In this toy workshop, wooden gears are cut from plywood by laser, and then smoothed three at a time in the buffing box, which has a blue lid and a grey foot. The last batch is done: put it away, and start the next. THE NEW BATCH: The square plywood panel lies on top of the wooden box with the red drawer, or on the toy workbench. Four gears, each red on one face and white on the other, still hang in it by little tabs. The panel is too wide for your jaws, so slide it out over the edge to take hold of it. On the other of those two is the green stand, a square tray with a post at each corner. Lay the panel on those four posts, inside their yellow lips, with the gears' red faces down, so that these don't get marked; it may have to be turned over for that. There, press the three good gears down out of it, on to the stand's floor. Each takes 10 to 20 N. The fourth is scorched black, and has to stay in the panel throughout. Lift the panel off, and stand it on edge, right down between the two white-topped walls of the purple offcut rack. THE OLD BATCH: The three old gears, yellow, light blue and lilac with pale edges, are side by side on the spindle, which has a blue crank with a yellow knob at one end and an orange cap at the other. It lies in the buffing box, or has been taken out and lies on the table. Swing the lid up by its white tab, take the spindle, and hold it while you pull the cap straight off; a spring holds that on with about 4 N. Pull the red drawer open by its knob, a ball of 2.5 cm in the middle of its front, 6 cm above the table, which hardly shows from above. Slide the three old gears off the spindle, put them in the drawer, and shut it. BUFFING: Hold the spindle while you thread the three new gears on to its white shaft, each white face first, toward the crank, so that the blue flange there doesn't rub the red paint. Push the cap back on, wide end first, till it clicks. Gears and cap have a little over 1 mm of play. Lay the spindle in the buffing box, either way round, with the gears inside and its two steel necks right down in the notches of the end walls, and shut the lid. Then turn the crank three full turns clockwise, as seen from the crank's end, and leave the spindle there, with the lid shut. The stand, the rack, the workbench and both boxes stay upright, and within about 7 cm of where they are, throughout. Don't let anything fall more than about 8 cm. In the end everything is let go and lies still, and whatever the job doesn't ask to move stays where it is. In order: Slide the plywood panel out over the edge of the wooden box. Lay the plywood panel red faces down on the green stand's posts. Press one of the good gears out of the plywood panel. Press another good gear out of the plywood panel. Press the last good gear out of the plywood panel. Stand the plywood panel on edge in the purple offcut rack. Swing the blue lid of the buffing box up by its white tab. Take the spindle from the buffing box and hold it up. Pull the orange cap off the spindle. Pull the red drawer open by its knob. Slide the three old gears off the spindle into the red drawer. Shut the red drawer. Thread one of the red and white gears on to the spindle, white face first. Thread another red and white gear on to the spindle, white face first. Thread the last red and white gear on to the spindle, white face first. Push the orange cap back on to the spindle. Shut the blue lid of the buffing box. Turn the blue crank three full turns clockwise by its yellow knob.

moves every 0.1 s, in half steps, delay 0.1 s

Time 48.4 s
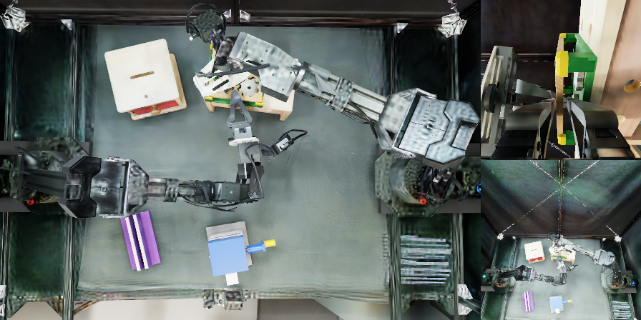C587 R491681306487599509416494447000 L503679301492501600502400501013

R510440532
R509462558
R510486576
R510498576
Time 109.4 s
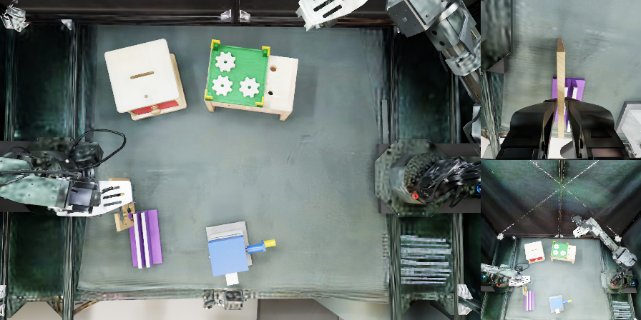C587 R534647325485598509416492447000 L433690236509599489402506482008

L500512498
L500500500
L500500500
L498500500
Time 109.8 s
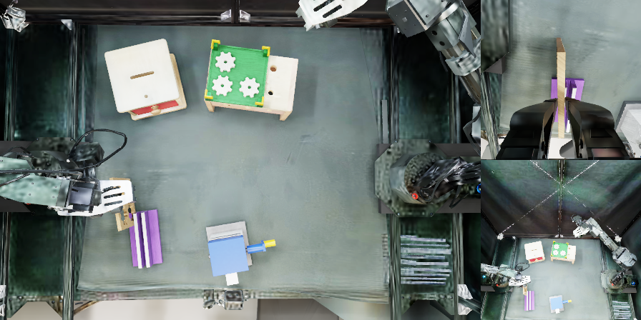C587 R534647325485598509416492447000 L434691236509599489402507482008

hold
L498494498
L498488498
L497486494
L498486488
L502486486
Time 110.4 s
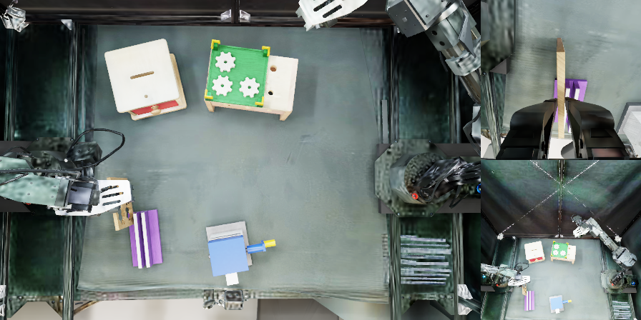C587 R534647325485598509416492447000 L432690236507599489402505481008

L504488488
L505490493
L507492495
L507490495
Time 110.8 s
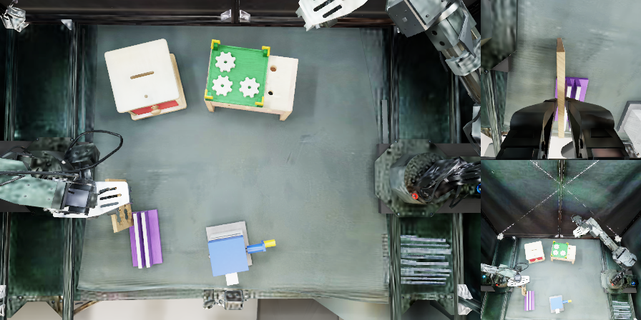C587 R534647325485598509416492447000 L432690236508599489402505482008

L507492495
L507492495
L507492495
L507492495
L507492495
L504494497
L502496496
hold
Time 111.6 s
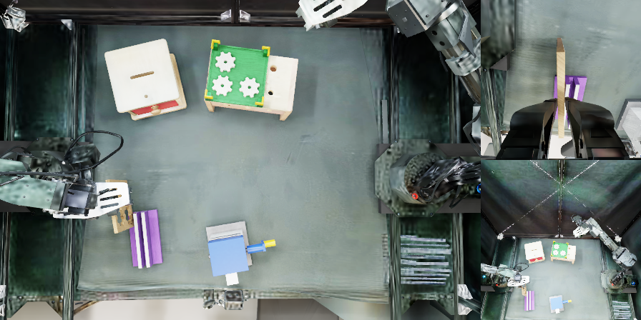C587 R534647325485598509416492447000 L432689235508599489402506482008

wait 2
L502504500502502500493
L503510504
L505514507504504501493
L503518510
L501520510504504501493
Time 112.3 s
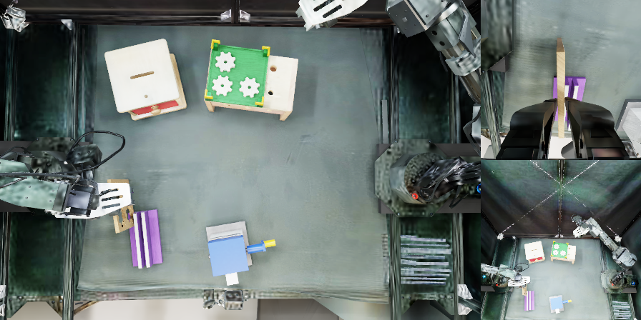C587 R534647325485598509416492447000 L433690235509599490402507483008

L497518510
L495514507
L495510505
L495512507
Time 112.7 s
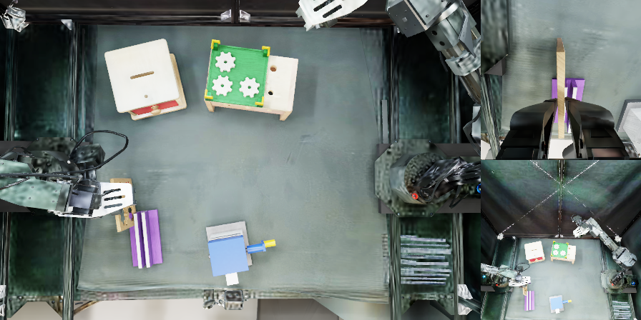C587 R534647325485598509416492447000 L434691236509599490401508485008

L493512507
L495510505
L495510505
L495510505
L495510505
L495512507
L495510505
L495510507
L495510507
L495510505
L495512507
L495512507
L495510507
L495510505
L495512507
L495510507
L495510505
L495510505
L495510505
L495512507
L495512507
L495510505
L491514511
L488518513502500500493
L486520514
L486522514
L484520512
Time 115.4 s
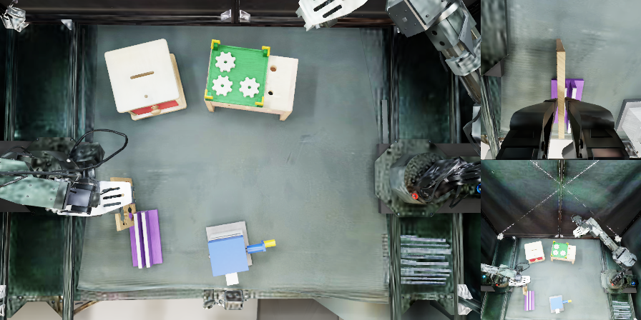C587 R534647325485598509416492447000 L434691237511599490402510485008

L485520510
L485518508
L485518508
L485518506
L485518506
L485518506
L485518506
L485518504
L485518504
L485518504
L485518506
L485518506
L485518504
L485518504
L485518504
L485518506
L485518506
L485518504
L485518504
L485518504
L485518506
L481520508499500504493
L476522511500500502493
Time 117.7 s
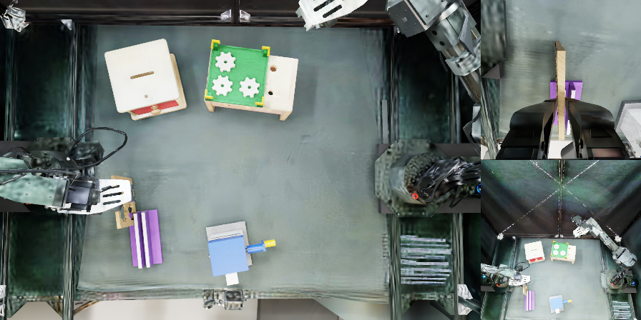C587 R534647325485598509416492447000 L434691238512599490402511485008

L474526513500500502493
L476524511
L479522507
L479522503501500506493
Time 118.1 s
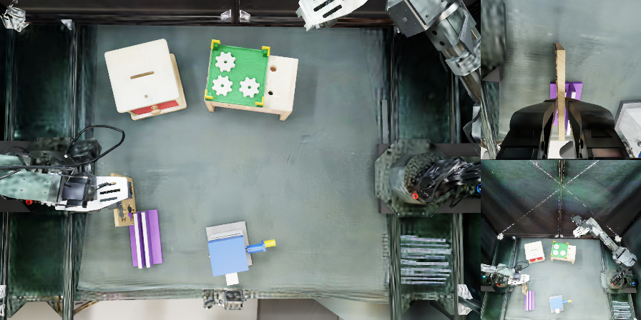C587 R534647325485598509416492447000 L433692239515598489402513484008

L479522505501500506493
L479522505501500508493
L481522506501500508493
L481522506501500508493
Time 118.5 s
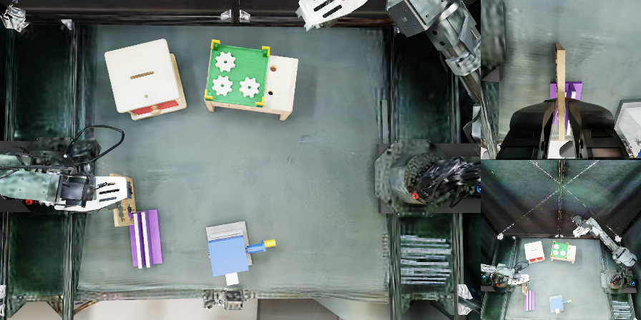C587 R534647325485598509416492447000 L433692239516598489402514484008

L481522506501500508493
L481522506501500508493
L477510505491500505493
L471496506481500504493
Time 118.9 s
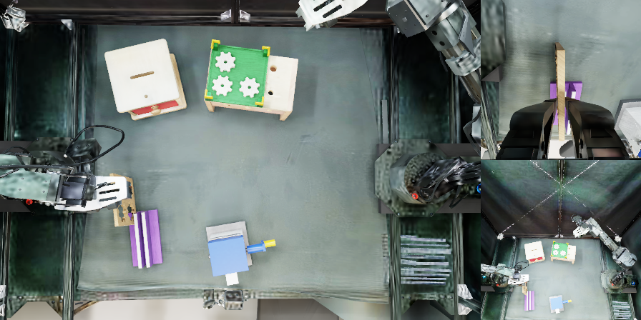C587 R534647325485598509416492447000 L432692239516598488402514485008

L471486506474498501493
L473476505472498498493
L484484500480498497493
L490494497490498501493
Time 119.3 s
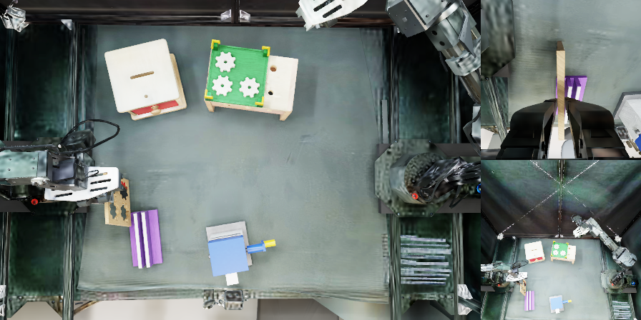C587 R534647325485598509416492447000 L429689240517595475402513484008

L493502495
L495502495
L494504497
L496502498
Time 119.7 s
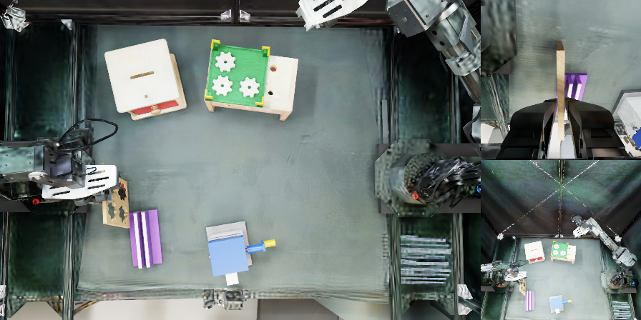C587 R534647325485598509416492447000 L428688240517595473402513483008

L496504498
L496504498
L496502498
L494504497
L496502498
L496504498
L496504498
L496502498
L494502497
L496502498
L496502498
L496502498
L496502498
L496502498
L496502498
L496504498
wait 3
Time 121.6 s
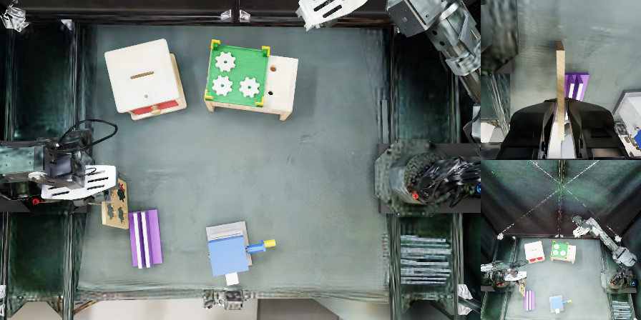C587 R534647325485598509416492447000 L428689240516595473402512483008

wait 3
L501502506
L503504510498500500493
L502506512
L503510510
L503514510498498502493
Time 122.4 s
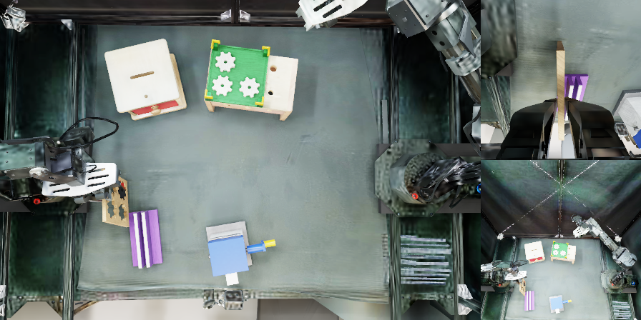C587 R534647325485598509416492447000 L428689241517594472402513483008

L501512508
L503514506
L500500500
L500500500500500500493
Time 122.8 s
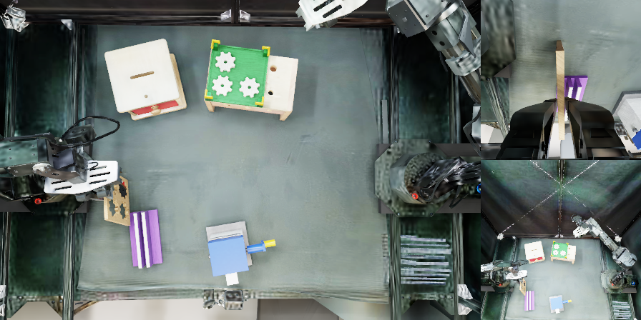C587 R534647325485598509416492447000 L428690242518594471402513483008

L498500500
hold
L506492501
L512486504
L516486504
L523488507
L526490505
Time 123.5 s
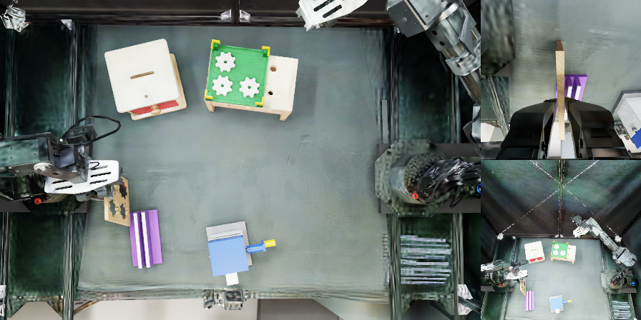C587 R534647325485598509416492447000 L429689242517594470402512483008

L522490505500498500493
L518490504
L514492504
L510494503
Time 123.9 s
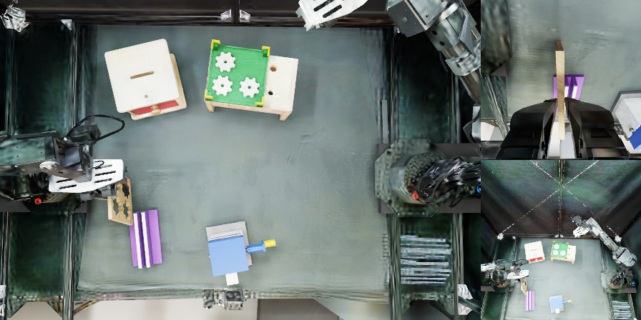C587 R534647325485598509416492447000 L431689242516594470402511483008

L510492503
L510492501
L510492503
L510492503
L510492503
L510492503
L510492503
L510492503
L510492501
L508494501
L510492503
L510492503
L510492503
L508494503
L510492501
L510492503
L510492503
L510492503
L510492501
L510492503
L506494501
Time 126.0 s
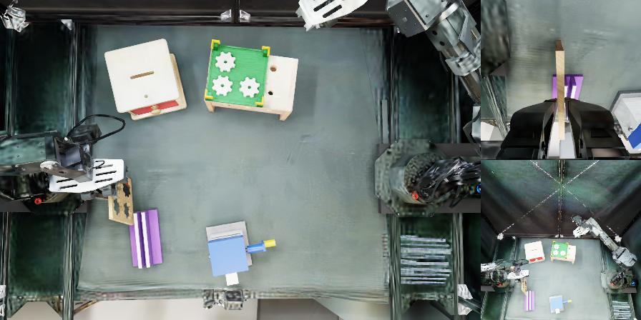C587 R534647325485598509416492447000 L431689242516594470402511483008

L506496501
L506496503
L505500505
L505506509501500496493
L507508511
L503512510499498496493
L501516510
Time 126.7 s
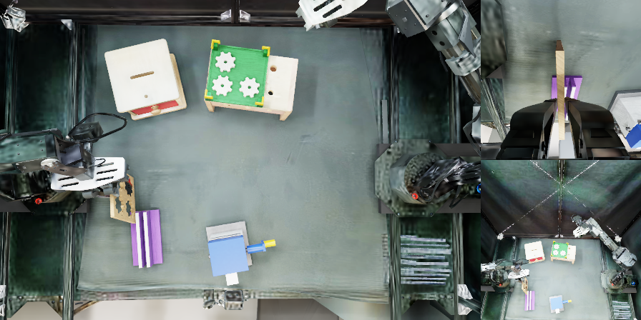C587 R534647325485598509416492447000 L432689243518594470402514484008

L499516508
L497512506
L498510504
L498510504
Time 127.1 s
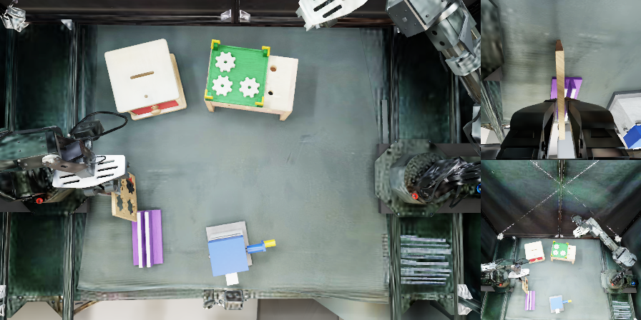C587 R534647325485598509416492447000 L433690244520593470403515483008

L498510504
L496510503
L498510504
L496510503
L498510504
L498508504
L499508510500502500493
L500506514
L504506519498502500493
L503504521
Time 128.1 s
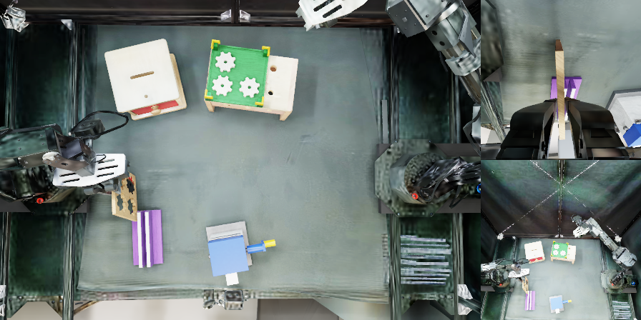C587 R534647325485598509416492447000 L433690245520593468403516484008

L504506519
L502506516
L500506514
L502506514
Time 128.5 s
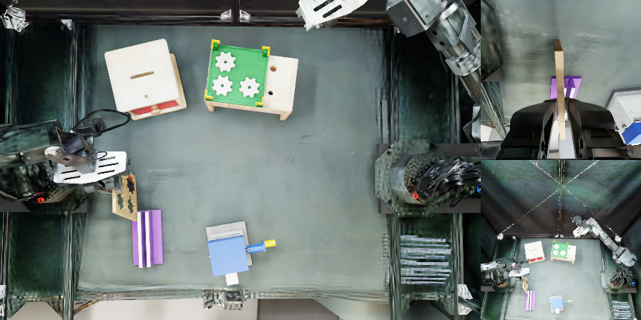C587 R534647325485598509416492447000 L433690245520592466403515484008

L502506514
L502506514
L502506516
L500506514
L500506514
L500506514
L500506514
L500506514
L500506514
L500506514
L500506514
L500506514
L500506514
L500506514
L500506514
L500506514
L500506514
L500506514
L500506514
L500506514
L500506514
L500506514
L500506514
L502510518506500501493
L501516520506500501493
L501516522506500501493
L499516522508500501493
L497516520508500503493
L499516520508500503493
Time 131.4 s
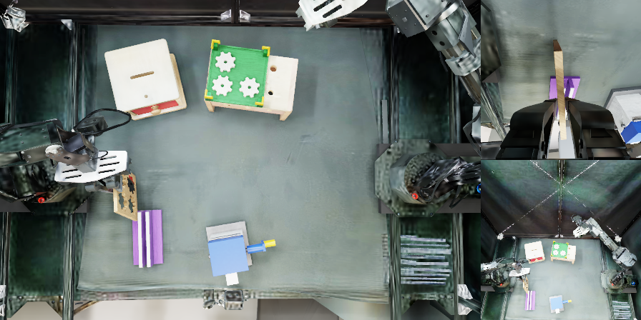C587 R534647325485598509416492447000 L434690246521592466403517484008

L497516520508500503493
L495516520508500503493
L496516518508500503493
L495516520508500503493
L495516520508500503493
L497514522508500503493
L499514524508500503493
L499514522508500503493
L497514522508500503493
L497514522508500503493
L497514522508500503493
L497514522508500503493
L495514522508500503493
L497514522508500503493
L497514522508500503493
L495514522508500503493
L494516528508500503493
L494520531508500503493
L492522533508500503493
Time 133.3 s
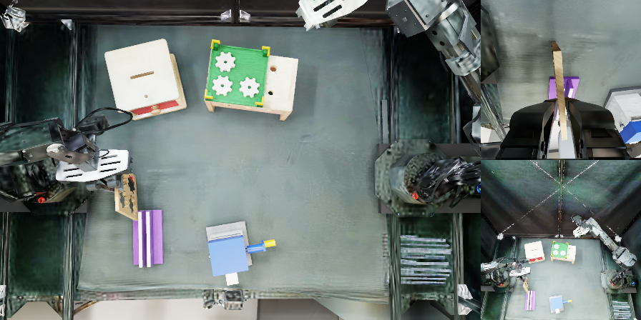C587 R534647325485598509416492447000 L435690247522592466403517485008

L500500500500500500493
L500500500
L498500502
L498498502
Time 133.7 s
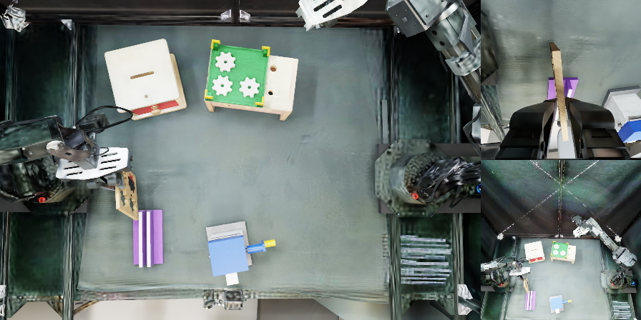C587 R534647325485598509416492447000 L435690247522591466403518485009

hold
hold
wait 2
L499474504
L498448502
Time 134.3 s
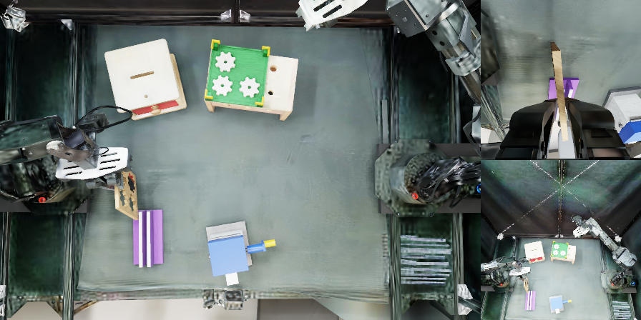C587 R534647325485598509416492447000 L434689248521592466403517485008

L501430494
L500426488502502498493
L509442465510504501493
L515458443515506506493
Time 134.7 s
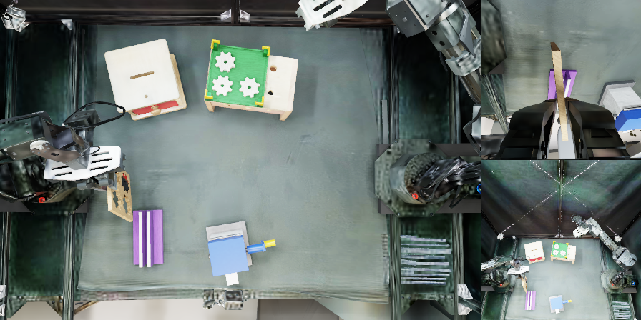C587 R534647325485598509416492447000 L434679247520592468403516484008

L522476424519510507493
L526490421519510507493
L522496442516510504493
L521498444516510504493
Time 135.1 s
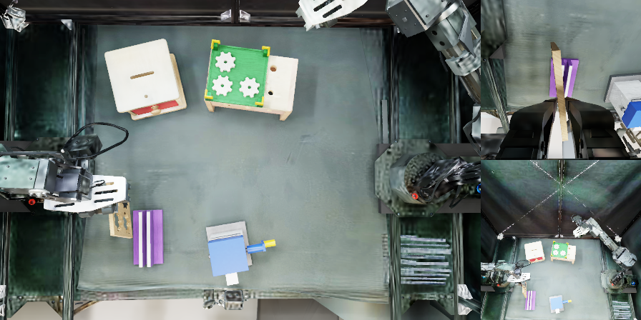C587 R534647325485598509416492447000 L437675234513596477401511490008

L524498439517506506493
L520498440516508504493
L517498444514508504493
L518496452512504504493
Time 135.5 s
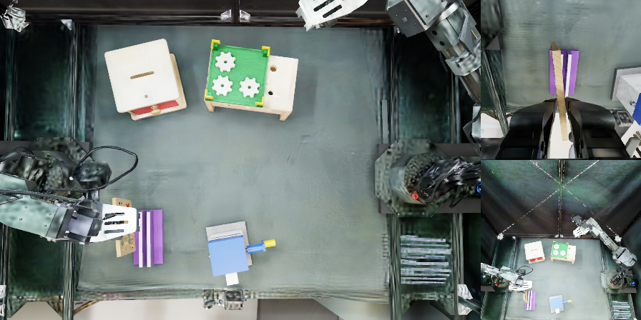C587 R534647325485598509416492447000 L440676225509599487400508494008

L516496456512504504493
L511496461510504503493
L508496471506504503493
L507498479504504501493
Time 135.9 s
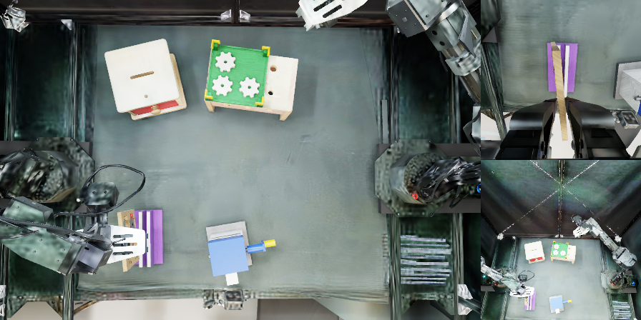C587 R534647325485598509416492447000 L443676218505600494400505496008

L506502483
L504504482502502500493
L502504484
L504506484502502500493
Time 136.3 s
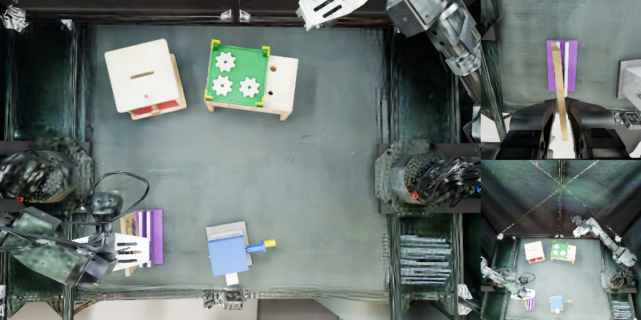C587 R534647325485598509416492447000 L444678215503600496400503498008

L504504484
L502500488
L501496492
L501494496
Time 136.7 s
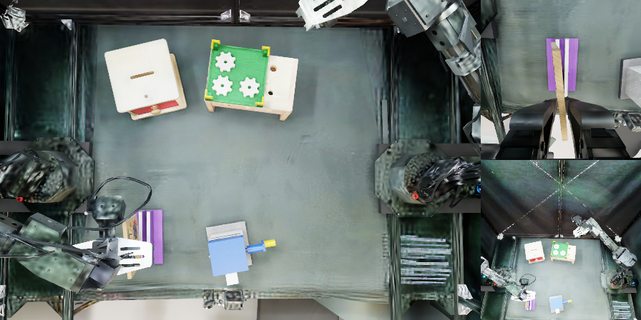C587 R534647325485598509416492447000 L444679213502600497400502498008

L501494496
L501494496
L501494496
L500494498
L500494498
L500494498
L500494498
L500496498
L500494498
L500496498
L500494498
L500496498
L500496498
L500494498
L500496498
L498496498
L500494498
L500496498
L500496498
L500496498
L500496498
L500494498
L498494498
L501498496501506494493
L501504496503510490493
L499508496504512486493
L496510498504514486493
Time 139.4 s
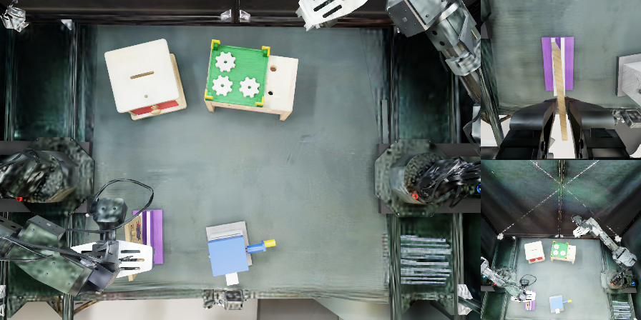C587 R534647325485598509416492447000 L445679213506600498400506501008

L494506499501510492493
L494504501
L494500503
L494500503
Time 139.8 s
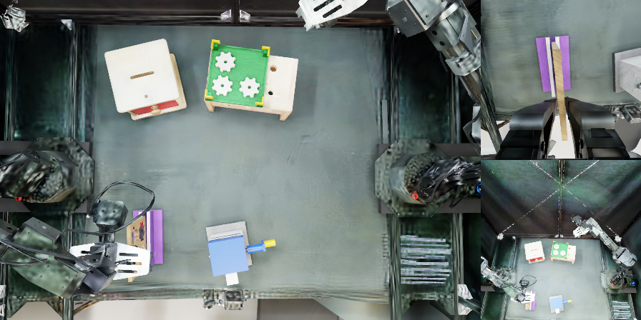C587 R534647325485598509416492447000 L445680212511599499401511506008

L493500505
L494502503
L492500503
L492500503
L493502505
L494502503
L494500503
L494500503
L493500505
L493502505
L494500503
L494500503
L494502503
L494500503
L494500503
L494500503
L494500503
L494500503
L494502503
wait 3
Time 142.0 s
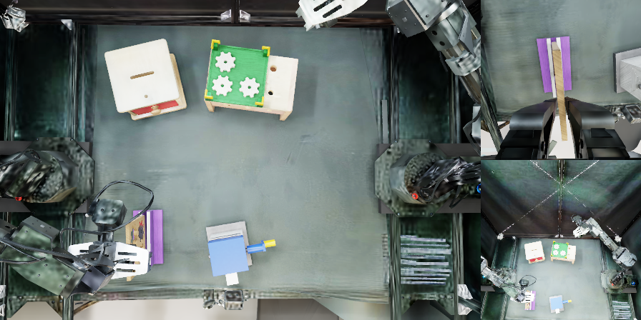C587 R534647325485598509416492447000 L445680212511599499401511506008

hold
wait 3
L500506498
L498512500
L498516502
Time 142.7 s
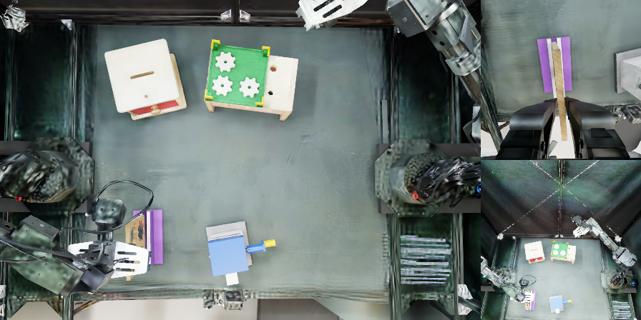C587 R534647325485598509416492447000 L445681213511599499401511506008

L498518502
L500516500
L500518500
L500514500
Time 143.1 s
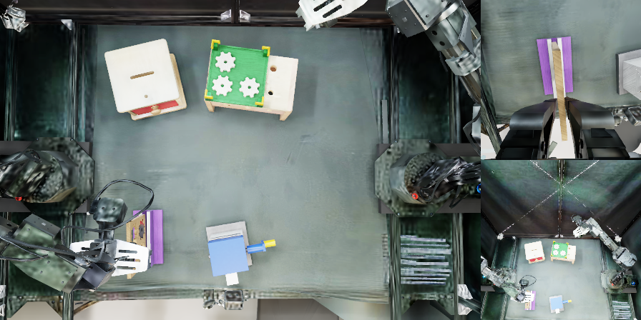C587 R534647325485598509416492447000 L444683213511599498401511506008

L500516500
L500516500
L500520500
L500522500
